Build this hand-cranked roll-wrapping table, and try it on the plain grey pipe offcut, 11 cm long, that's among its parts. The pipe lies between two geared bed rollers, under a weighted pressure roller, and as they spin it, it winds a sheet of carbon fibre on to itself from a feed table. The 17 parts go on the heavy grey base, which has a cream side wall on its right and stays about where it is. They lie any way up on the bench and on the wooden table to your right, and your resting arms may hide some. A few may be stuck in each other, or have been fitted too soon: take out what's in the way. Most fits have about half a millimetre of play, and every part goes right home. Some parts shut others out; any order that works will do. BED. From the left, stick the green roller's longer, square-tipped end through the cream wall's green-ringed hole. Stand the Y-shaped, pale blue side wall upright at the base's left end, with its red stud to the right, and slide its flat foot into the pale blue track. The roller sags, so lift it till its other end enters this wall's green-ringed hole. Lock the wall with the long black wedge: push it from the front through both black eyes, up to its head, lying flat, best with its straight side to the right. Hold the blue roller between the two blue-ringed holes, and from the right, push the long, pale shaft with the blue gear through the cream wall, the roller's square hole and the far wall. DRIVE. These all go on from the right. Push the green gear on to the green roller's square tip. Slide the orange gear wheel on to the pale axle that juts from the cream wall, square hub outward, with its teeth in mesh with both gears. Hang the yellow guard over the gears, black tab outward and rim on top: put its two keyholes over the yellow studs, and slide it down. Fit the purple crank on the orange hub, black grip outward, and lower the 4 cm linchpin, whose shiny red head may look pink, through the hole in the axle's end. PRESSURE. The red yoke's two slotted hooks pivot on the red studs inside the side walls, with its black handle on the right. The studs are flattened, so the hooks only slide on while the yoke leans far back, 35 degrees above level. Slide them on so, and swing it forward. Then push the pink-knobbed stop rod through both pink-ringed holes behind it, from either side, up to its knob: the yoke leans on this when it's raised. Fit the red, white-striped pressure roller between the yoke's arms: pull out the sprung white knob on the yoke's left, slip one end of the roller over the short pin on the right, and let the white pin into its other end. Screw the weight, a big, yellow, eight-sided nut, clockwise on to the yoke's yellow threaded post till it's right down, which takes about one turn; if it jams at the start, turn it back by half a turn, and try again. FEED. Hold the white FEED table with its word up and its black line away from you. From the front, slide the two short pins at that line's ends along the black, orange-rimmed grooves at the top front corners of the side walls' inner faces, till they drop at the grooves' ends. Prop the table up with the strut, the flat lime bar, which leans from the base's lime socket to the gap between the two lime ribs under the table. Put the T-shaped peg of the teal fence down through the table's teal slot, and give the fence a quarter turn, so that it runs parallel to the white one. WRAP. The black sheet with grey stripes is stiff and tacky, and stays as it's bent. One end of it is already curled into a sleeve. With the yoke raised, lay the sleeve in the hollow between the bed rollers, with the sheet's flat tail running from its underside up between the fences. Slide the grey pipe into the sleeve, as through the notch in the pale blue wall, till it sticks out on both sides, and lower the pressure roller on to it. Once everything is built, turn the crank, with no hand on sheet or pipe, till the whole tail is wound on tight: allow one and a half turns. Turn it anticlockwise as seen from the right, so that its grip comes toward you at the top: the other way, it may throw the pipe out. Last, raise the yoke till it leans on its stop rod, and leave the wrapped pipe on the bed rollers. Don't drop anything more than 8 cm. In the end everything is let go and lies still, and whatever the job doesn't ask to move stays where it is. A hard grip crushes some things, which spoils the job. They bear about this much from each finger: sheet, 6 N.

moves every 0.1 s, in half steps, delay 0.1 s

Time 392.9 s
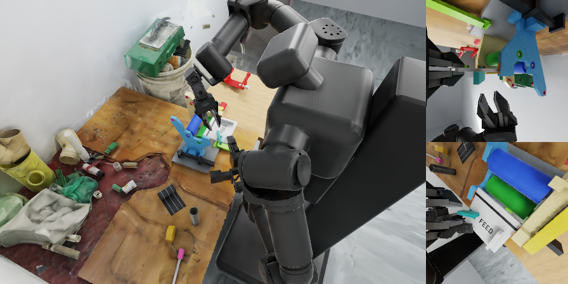C554 R506702409535587465592476532026e545625482 L521716407471501596498400500006e557685277

hold
L500496502
L500494502
L500494502
L500496500
L498496500
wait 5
L500502500498500500495
L500508500496502498495
L498500500493502489495
